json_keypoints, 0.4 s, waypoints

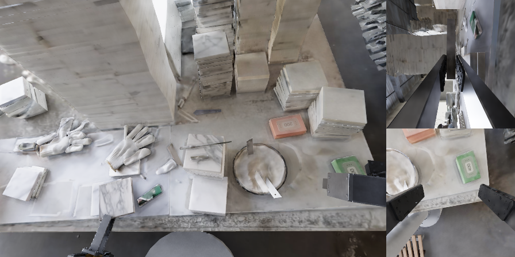R 392 -428 142, 26 1 -97, -2 -100 -1, 94. L 235 163 65, 100 -9 -3, -2 1 -100, 14. Camera 248 -172 696, 41 20 -89, 16 -98 -15
{"right": {"points": [360.6, -428.7, 257.7, 392.9, -370.9, 142.5, 391.0, -484.8, 141.2]}, "left": {"points": [115.6, 174.7, 67.7, 234.7, 163.6, 47.7, 235.5, 163.2, 81.6]}}

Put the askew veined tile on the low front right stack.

{"left": {"points": [109.0, 194.3, 58.1, 228.6, 203.2, 46.6, 228.8, 203.3, 66.6]}}
